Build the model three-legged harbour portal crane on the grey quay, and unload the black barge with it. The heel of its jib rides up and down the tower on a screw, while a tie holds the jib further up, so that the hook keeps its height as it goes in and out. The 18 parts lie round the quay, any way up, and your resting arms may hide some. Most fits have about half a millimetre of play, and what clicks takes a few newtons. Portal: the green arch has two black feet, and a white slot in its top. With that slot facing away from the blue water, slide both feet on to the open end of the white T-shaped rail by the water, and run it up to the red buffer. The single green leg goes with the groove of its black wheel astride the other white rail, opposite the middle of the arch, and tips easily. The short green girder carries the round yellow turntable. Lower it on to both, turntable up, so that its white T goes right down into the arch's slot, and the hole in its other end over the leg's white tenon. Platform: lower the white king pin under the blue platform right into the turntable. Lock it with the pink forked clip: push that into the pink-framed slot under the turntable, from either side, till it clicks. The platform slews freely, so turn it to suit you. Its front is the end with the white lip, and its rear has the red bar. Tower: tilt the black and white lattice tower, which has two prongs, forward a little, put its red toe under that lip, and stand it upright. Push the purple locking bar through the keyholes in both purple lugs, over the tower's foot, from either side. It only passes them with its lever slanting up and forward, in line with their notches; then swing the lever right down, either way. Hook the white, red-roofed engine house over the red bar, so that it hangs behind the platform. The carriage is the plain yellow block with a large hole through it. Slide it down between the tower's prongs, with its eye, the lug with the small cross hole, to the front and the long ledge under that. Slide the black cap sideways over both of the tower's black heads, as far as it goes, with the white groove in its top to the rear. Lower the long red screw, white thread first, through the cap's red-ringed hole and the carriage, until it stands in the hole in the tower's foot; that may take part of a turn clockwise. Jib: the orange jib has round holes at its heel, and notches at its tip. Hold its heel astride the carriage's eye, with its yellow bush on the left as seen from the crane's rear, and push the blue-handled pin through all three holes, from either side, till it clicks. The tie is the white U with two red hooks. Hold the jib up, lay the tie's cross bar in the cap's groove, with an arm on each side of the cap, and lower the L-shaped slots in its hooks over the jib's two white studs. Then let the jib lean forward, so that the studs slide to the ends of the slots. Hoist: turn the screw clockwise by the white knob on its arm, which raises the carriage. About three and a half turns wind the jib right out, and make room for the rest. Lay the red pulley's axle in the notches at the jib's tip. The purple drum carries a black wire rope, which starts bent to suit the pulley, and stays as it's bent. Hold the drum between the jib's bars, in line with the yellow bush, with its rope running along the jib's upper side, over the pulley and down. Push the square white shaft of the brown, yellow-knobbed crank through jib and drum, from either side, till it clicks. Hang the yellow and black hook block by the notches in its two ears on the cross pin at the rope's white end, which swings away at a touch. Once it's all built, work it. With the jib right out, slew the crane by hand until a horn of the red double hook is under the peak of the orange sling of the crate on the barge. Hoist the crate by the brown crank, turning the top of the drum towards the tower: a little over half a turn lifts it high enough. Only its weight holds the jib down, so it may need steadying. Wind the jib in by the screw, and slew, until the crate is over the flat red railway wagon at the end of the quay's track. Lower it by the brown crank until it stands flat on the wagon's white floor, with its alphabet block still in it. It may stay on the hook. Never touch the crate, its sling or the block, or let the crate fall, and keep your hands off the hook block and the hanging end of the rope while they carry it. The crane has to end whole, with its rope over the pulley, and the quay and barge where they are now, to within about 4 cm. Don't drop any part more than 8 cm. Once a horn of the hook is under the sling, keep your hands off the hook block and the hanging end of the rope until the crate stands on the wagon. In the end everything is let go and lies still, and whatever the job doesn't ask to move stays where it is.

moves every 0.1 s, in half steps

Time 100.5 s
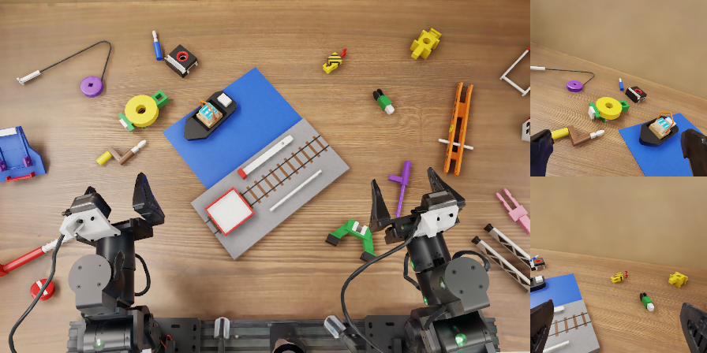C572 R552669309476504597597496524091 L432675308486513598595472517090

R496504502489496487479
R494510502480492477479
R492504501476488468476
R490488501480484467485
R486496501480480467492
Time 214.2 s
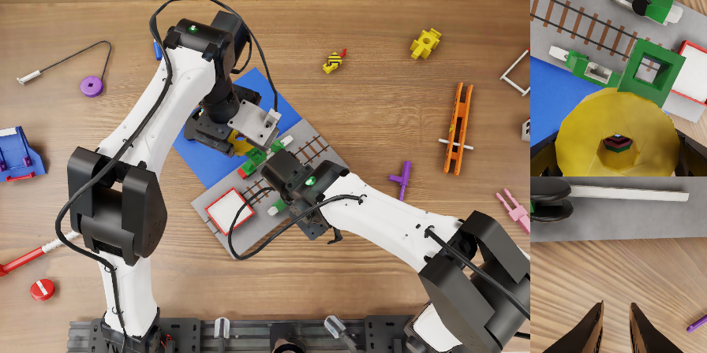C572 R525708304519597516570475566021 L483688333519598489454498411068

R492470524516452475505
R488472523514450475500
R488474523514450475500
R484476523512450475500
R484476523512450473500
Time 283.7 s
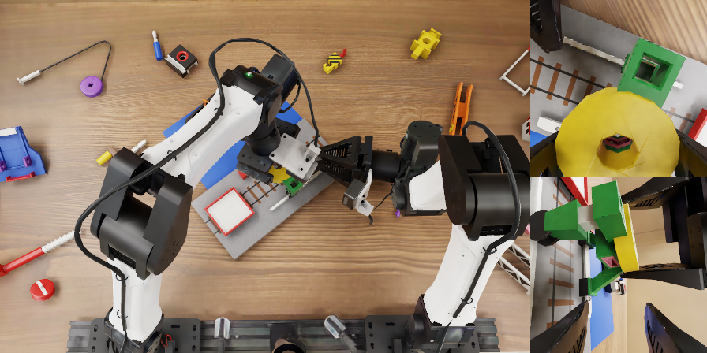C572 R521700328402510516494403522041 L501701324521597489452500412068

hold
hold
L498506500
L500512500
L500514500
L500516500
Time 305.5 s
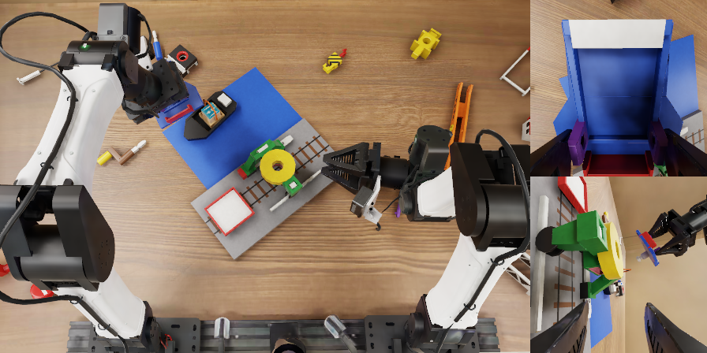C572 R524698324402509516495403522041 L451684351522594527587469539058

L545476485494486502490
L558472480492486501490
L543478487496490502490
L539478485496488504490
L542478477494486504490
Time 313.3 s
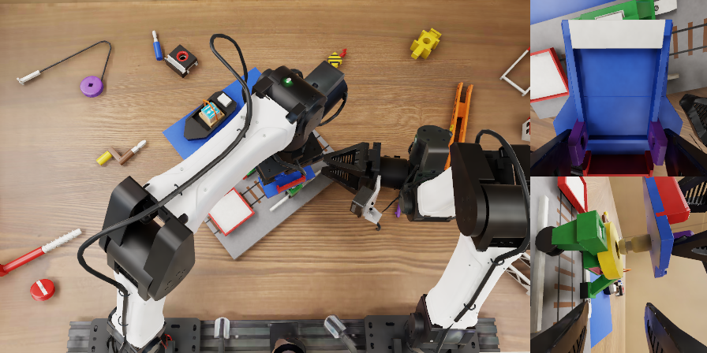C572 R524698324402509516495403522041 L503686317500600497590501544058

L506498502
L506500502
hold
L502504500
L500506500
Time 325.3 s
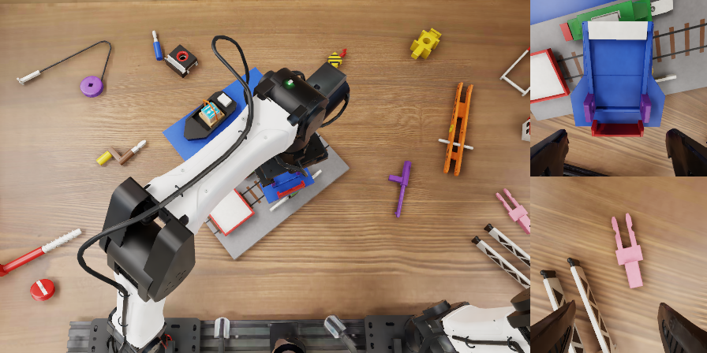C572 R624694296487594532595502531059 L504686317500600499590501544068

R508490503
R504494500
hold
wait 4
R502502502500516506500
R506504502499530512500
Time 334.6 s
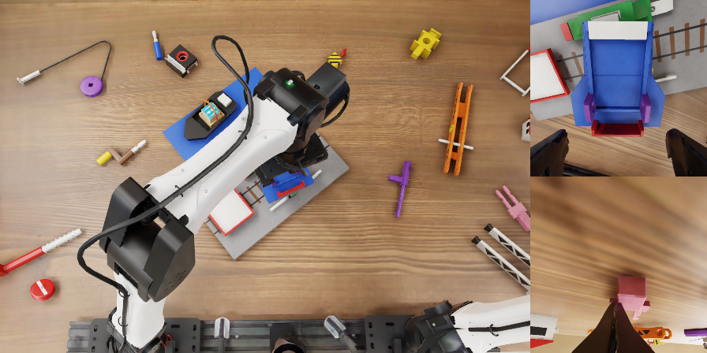C572 R628715302476584549413504450000 L504686317500600499590501544068

R479488484488496505500
R483470487490496503500
R491454489492496499500
R508456499499498492500
R518458505503498486500
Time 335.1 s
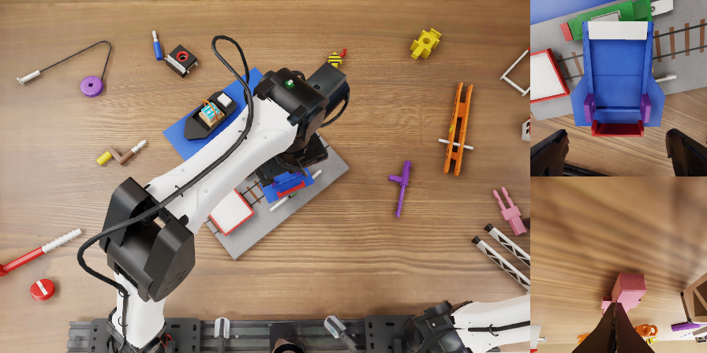C572 R624714299470585543414495449000 L504686317500600499590501544068

R518462507505498486500
R516464507505498488500
R516464507505498488500
R516464507505498488500
R514470507505498490500
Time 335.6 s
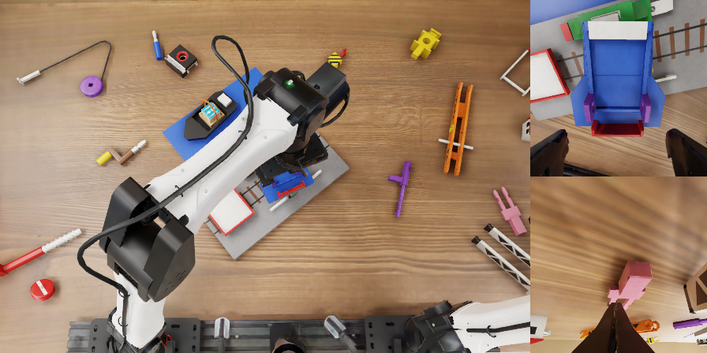C572 R626711300473586544414499449000 L504686317500600499590501544068

R508484505
R500496502
hold
hold
R500500500500500500534
R500500500500500500534
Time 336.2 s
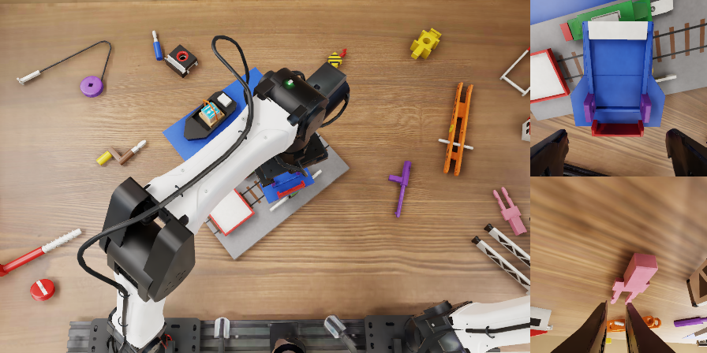C572 R626710300474586544414501448023 L504686317500600499590501544068

R500500500500500500519
hold
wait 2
R507494488
R511490481498502500500
R518488477
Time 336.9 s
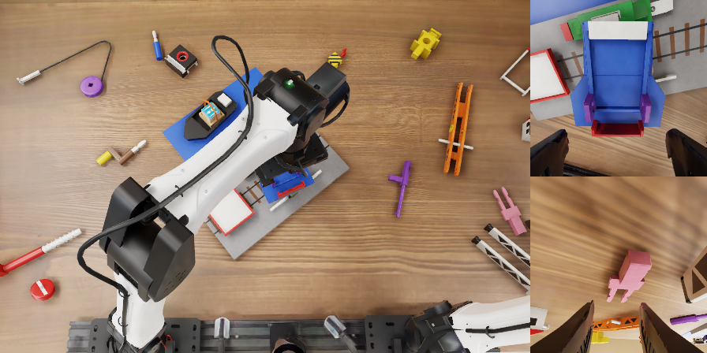C572 R626709299472586543415499447033 L504686317500600499590501544068

R522490477
R520492477
R518492479
R518490479
R520490479
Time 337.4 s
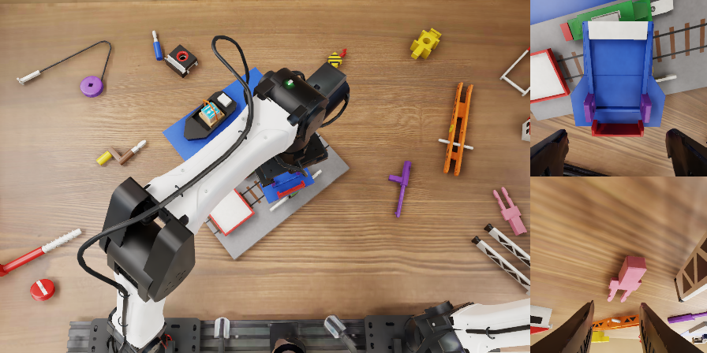C572 R627707296473586543415499448033 L504686317500600499590501544068

R520490479
R517492483
R513496487
R511498491
R509498491
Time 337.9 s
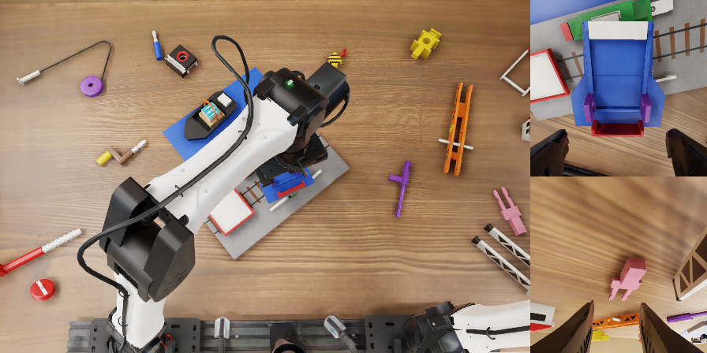C572 R629706295473586543415500447033 L504686317500600499590501544068

R509498491
R509498491
R509498493
R504498496
hold
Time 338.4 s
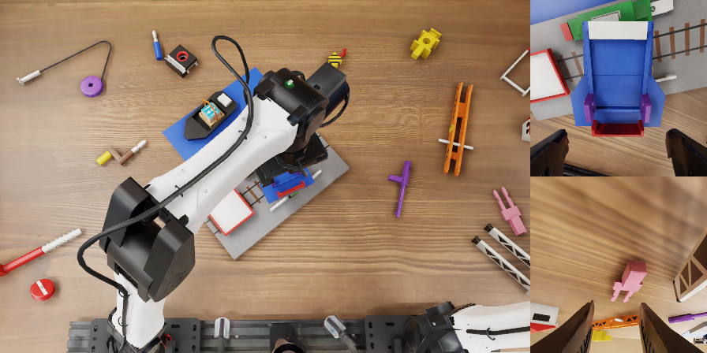C572 R630706294474586544414500449033 L504686317500600499590501544068

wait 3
R498502502503486492500
R498502506505472484500
R496502506508460478500
R494504506508452474500
R490506505508450474500
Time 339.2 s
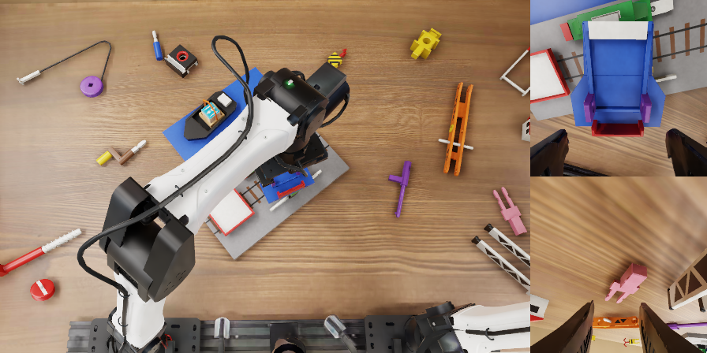C572 R630706293476587543424510435033 L504686317500600499590501544068

R485508507508446474500
R483510507508446476500
R481512507508446476500
R481514507508446476500
R479514507508444476500
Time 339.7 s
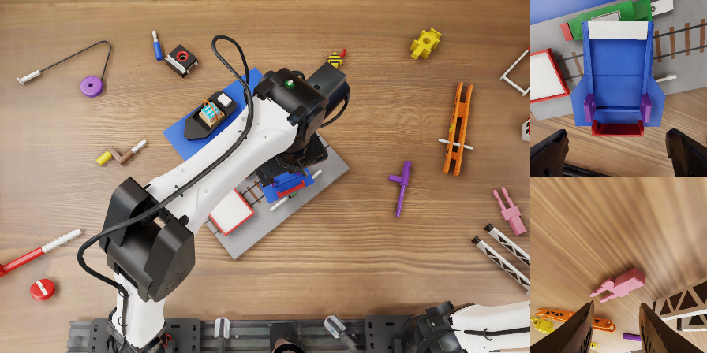C572 R630705294477589540450525417033 L504686317500600499590501544068

R479514507508444476500
R480514505508444476500
R482512505508444478500
R482512505506444478500
R481512507506444478500
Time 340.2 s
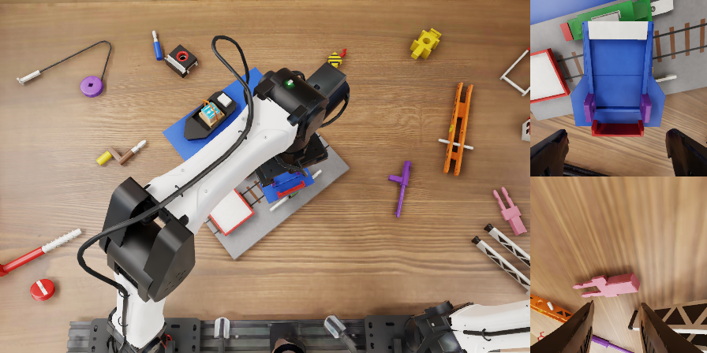C572 R630706294478590537483534408033 L504686317500600499590501544068

R479512507506444478500
R481512507508444478505
R482514505508444478505
R482514505506444478500
R480514505506444478500
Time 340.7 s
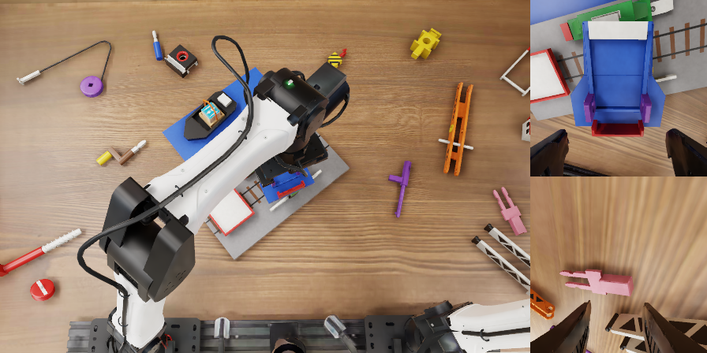C572 R629706294480592535518538409037 L504686317500600499590501544068

R479512507506444478500
R479512507505444480500
R481512507505442480500
R482514505505442480500
R482514505505442480500
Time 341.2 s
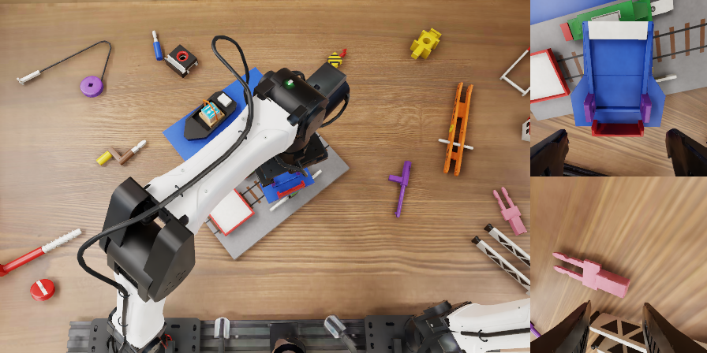C572 R629706295482593532551537422037 L504686317500600499590501544068

R479512507505442480500
R479512507503442480500
R479512507503444482500
R482512505503444482500
R482514505503444482500
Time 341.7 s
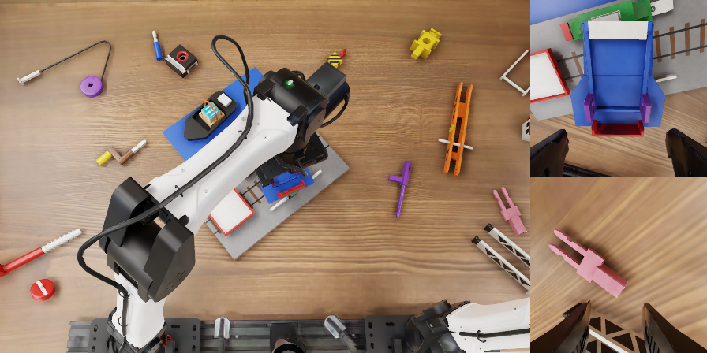C572 R628706296484594529577530444037 L504686317500600499590501544068

R482514505503442482500
R479514507503442482500
R480514505503442482500
R480512505503442482500
R482512505503442484500
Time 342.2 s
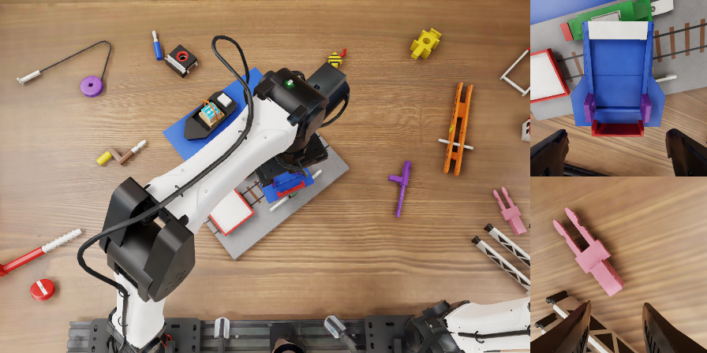C572 R627706296487596526594520473037 L504686317500600499590501544068

R481512507503442484500
R481514507503442484500
R479514507503442484500
R480514505501442484500
R480512505501442484500
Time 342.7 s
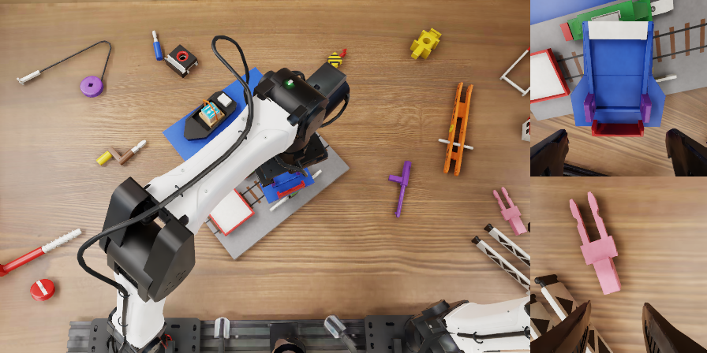C572 R627706297489596524599509506037 L504686317500600499590501544068

R480512505501442484500
R480514505501442484500
R482514505501456490500
R482514503500472496500
R484514503500484500500
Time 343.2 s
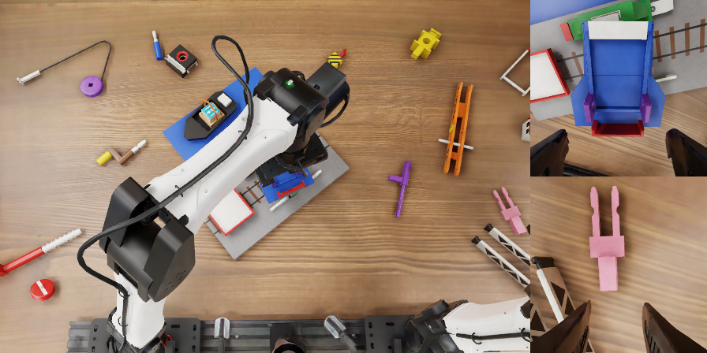C572 R626706297492597523595501531037 L504686317500600499590501544068

R482514505500490502500
R482514505500494502500
R484514505
R486510503
R492506503
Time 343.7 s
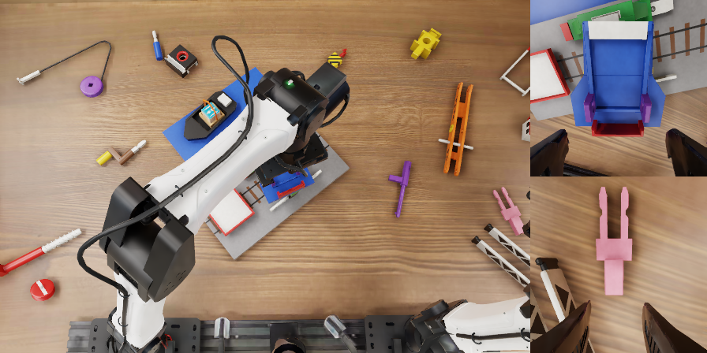C572 R624707297491597522594501534037 L504686317500600499590501544068

R496504502
hold
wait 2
R495516508
R493528512502500504500
R487534513500502506500
